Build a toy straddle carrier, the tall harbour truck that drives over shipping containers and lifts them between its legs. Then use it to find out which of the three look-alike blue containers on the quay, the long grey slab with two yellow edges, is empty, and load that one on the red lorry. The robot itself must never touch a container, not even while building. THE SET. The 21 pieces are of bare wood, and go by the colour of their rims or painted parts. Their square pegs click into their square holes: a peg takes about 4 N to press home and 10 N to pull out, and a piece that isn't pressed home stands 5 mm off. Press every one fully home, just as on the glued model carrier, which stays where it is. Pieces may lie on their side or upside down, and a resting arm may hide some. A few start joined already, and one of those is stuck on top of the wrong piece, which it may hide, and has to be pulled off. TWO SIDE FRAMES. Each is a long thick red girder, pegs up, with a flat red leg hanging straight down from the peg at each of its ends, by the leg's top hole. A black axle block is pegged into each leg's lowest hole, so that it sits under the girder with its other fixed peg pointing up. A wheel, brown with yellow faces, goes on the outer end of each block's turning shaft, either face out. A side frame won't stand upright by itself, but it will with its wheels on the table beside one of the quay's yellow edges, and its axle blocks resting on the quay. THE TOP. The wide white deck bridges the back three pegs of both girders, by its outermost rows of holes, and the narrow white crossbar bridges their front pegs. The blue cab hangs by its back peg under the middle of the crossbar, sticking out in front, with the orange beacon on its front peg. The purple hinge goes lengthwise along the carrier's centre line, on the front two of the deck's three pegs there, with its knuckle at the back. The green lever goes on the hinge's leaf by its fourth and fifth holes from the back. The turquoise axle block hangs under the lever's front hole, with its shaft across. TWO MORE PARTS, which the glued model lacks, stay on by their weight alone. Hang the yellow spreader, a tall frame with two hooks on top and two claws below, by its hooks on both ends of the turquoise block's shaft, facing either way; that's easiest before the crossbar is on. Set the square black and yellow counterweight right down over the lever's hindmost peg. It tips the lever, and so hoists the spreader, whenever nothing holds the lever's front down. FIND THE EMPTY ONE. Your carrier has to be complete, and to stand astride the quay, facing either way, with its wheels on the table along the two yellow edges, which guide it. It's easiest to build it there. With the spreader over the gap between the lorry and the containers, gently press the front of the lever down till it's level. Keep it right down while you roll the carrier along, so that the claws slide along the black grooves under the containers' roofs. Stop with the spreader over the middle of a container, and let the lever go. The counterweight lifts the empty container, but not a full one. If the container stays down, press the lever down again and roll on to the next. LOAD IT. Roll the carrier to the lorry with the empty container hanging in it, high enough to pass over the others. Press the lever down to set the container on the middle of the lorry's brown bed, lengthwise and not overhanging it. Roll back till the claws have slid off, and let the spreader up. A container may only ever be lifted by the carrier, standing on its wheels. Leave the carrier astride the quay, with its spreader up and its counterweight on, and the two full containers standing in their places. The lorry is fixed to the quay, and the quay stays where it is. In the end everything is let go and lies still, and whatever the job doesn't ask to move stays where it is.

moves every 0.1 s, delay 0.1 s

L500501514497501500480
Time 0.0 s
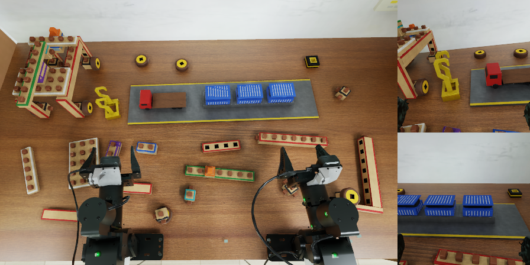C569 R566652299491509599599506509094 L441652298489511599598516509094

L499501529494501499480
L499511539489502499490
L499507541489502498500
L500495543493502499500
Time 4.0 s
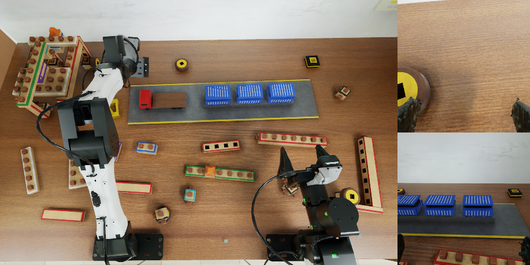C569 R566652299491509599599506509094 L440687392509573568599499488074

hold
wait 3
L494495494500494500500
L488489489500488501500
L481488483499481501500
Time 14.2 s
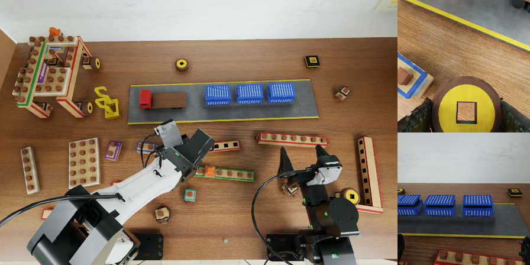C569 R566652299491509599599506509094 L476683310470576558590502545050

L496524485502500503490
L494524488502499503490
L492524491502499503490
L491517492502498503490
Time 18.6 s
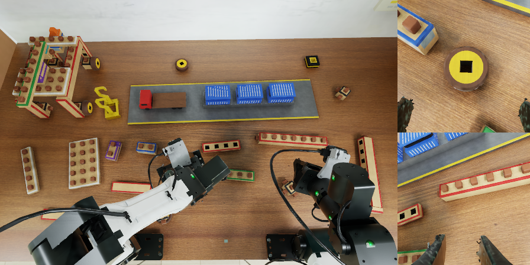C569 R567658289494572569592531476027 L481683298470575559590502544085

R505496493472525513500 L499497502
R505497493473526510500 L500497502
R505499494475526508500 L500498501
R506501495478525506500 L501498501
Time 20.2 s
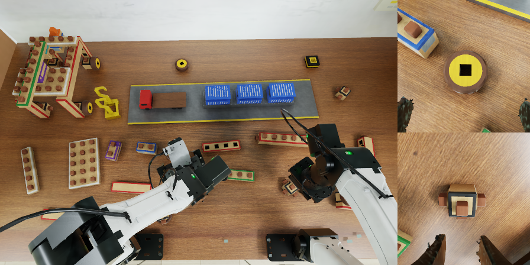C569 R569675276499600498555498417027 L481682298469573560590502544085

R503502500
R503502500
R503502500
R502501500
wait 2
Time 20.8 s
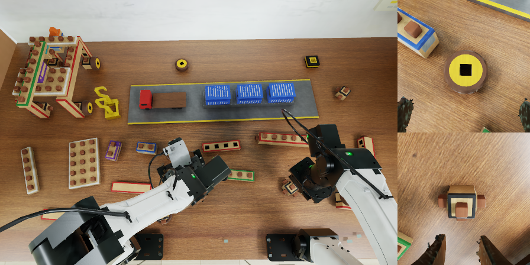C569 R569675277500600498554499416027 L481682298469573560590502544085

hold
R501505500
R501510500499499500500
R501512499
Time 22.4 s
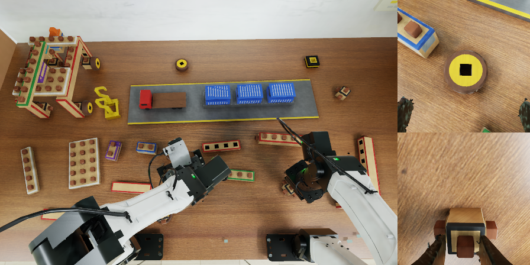C569 R570686278501600502553501415027 L481682298469573560590502544085

R499502499
R499501499
hold
hold
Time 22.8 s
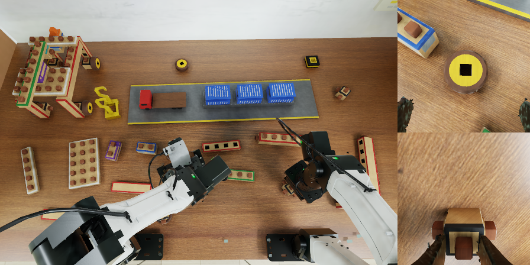C569 R570687278501600501553500415027 L481682298469573560590502544085

R499500500500499501473
R499500500500499501473
R499500500500499500489
R499500500500499500489
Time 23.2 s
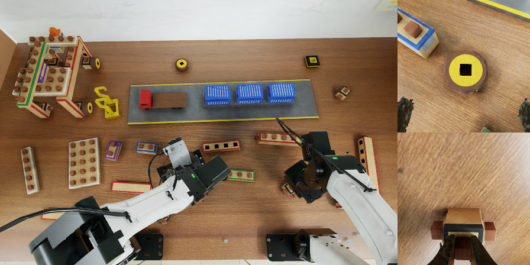C569 R570687278501600500554500416012 L481682298469573560590502544085

R500500500500500500489
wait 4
R497482504502498501490 L494490502501502497479
R494464509504495502490 L489480504502504493479
R483459519505486506490 L487463507505509489490
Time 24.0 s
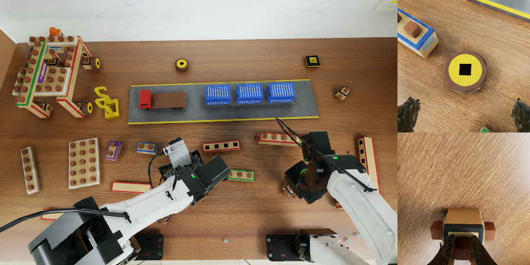C569 R570685277501600498555498416012 L481680298470574561590500544070

R472463527506478510490 L486455509507513487500
R461470525504470513490 L497455507504522488500
R456473524503465515490 L508460504501530489500
R450472527504462518490 L517479496497535493500
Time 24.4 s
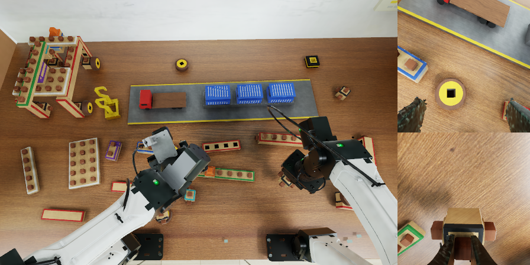C569 R562674284492600501574506433012 L479662303495570571592476531065

R447471528505459520490 L523493490495538495500
R443471528506458521490 L527499488496538495500
R441470527507458522490 L527501487498537495500
R442470526508459523490 L525501486502536495500
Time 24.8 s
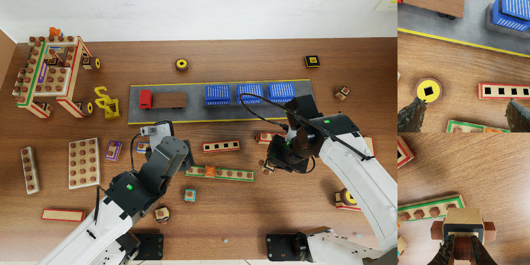C569 R548667293477597498591521464012 L484658302520571567595470505065

R443470525509460523490 L524501486505536495500
R446471523510463523490 L521501487509535495500
R448472521510466522490 L519501487512534495500
R453473517509470521490 L517502487515533496500
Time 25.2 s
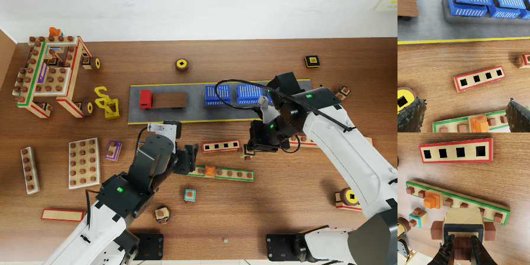C569 R533661302461592493592540502012 L490656301544565562590464474065

R456474516509472520490 L515502487518532496500
R461476514508476519490 L513506487520530498500
R464478512508478518490 L511509486522529499500
R469481509507482515490 L509509486524527500500
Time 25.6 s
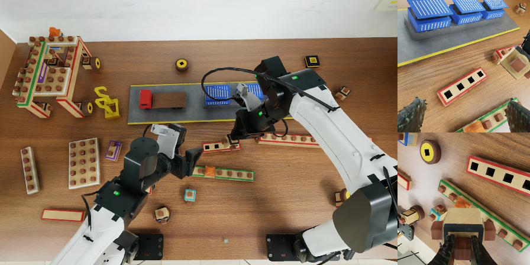C569 R521655308448584487579553531013 L495656301566547559575468442065

R472482508506484514490 L508509487525526501500
R480488502503489510490 L507510487524523502500
R487493498500493507490 L507511487523521503500
R491495496499496505490 L507510487521519504500
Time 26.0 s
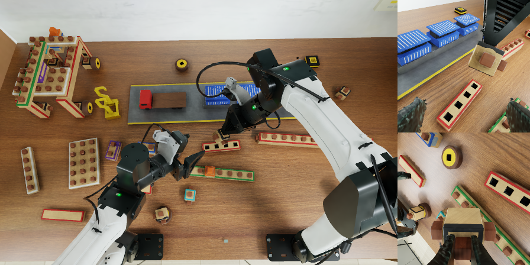C569 R516654310444581485571557541013 L497655301577531556562485423065

R492494497499498505490 L506510488519517504500
R492494498499498505490 L508510490518515503500
R493494498499498504490 L510510491517514503500
R493494498499499504490 L515509497511510503500
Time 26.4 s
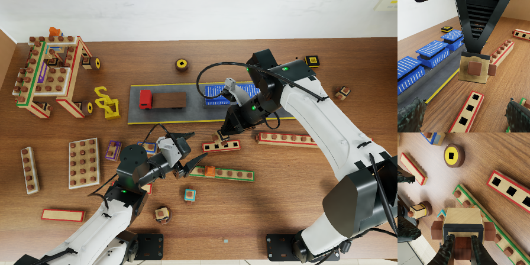C569 R516654310443581484570558542013 L499655301584520550551504414065

R493494499499499504490 L519505501507507502500
R494495499499499503490 L514498501506505501500
R495496500 L507488502508502500500
R497497500 L502487501508501500500
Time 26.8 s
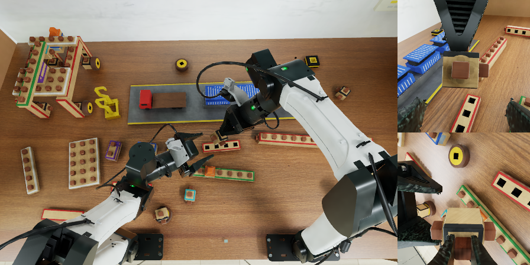C569 R514653309441579482568560542013 L504658302587519545545508411065

R499498500 L501489500507501500500
L500489500506501499500
L500490500506501499500
L500490500506501499500
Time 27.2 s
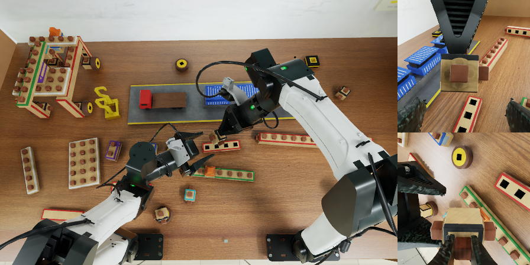C569 R514652309440578482567561542013 L504658302587518545544510411065

L500491500505500500500
L500493500504500500500
L500494500504500500500
L500497500
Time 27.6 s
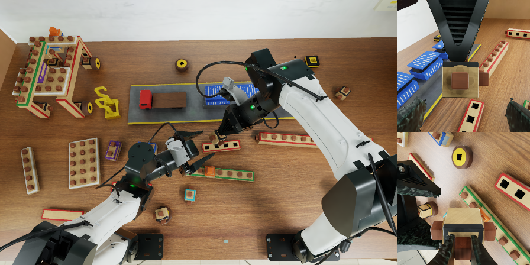C569 R514652309440578482567561542013 L504656302587517546544513411065

L500498500
hold
hold
L503498502500499499500
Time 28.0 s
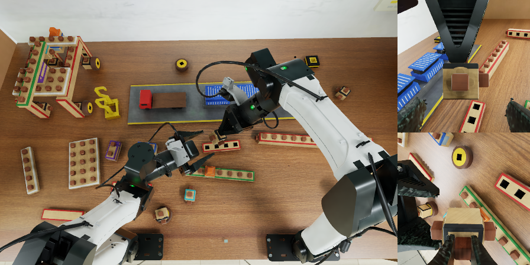C569 R514652309440578482567561542013 L504655302587516546544514411065

L505498504499498499500
L507499504497498499500
L507501505496498499500
L510505507495498499500
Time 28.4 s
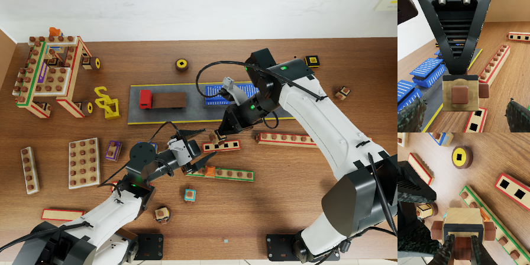C569 R514652309440578482567561542013 L506653303587514547544516412065

L514508510495498499500
L515511510495498500500
L514511510494498500500
L511510508495498500500
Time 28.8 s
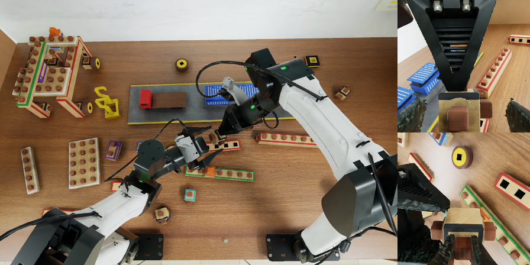C569 R514652309440578482567561542013 L511653305587514547545516412065

L509510507495498500500
L505510504495499500500
L503509503495499500500
L501508502495499500500
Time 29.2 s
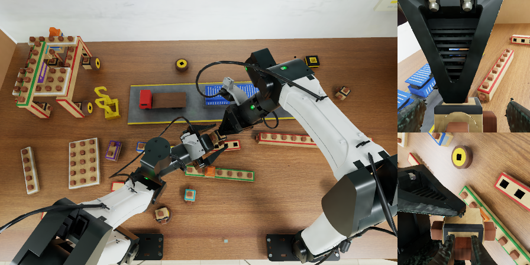C569 R514652309441578482567561542013 L513654306587514547545516412065

L501508501495499500500
L501509501495499500500
L501509501495500500500
L501507501496500500500
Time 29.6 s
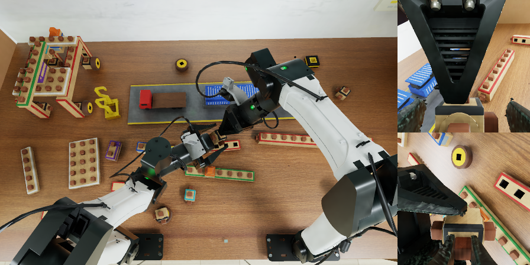C569 R514652309441578482567561542013 L513654307587514548546515412065

L501504500
hold
L500501500499500500460
L500501500500500500460
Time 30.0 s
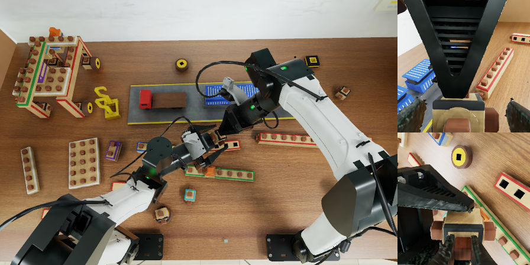C569 R514652309441578482567561542013 L514656307587516547546512412044

L500500500500500500460
L500500500500500500460
L500500500500500500460
L500500500500500500460
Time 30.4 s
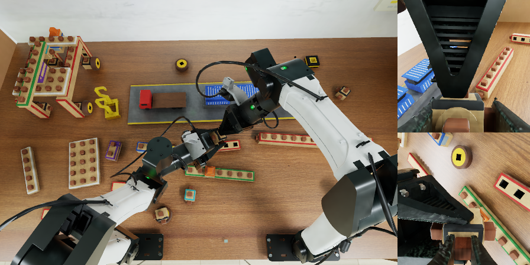C569 R514652309441579482567560542013 L514656307587516547546512412041

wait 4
R500500500500500500508
hold
R501500500500500500514
R501500500500500500513
R501500500500500500508
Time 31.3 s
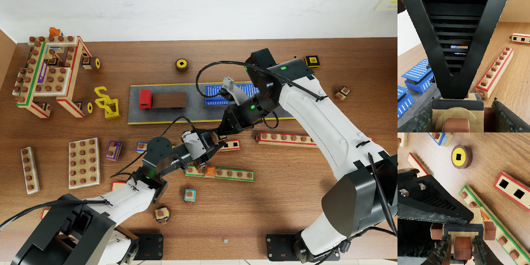C569 R514652309441579482567561542025 L514656307587516547546512412041

hold
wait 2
R508490503
R516481506
R520475511
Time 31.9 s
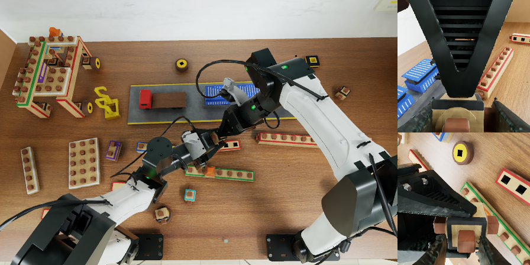C569 R516649308441579480568561542026 L514656307587516547546512412041

R521477513
R517482511
R515485510
R509493508 L490501501498498506490
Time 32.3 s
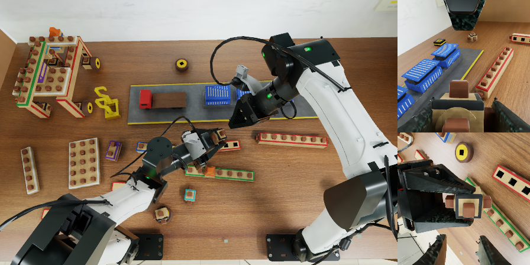C569 R521641310441579481568561542026 L514656307587516547546512412041

R505500507 L480501501497495511490
R502504504 L469498502498494516490
R502504503 L463493507501493520490
R502504503 L458500508499494525490
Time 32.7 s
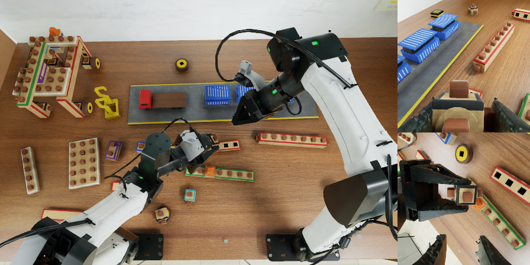C569 R523639311441579482567560544026 L505662305579540547549505413041

R502504503 L456504508497496527490
R502503503 L456508509495499527490
R501502502 L457512510494502526490
L461514508493505523490
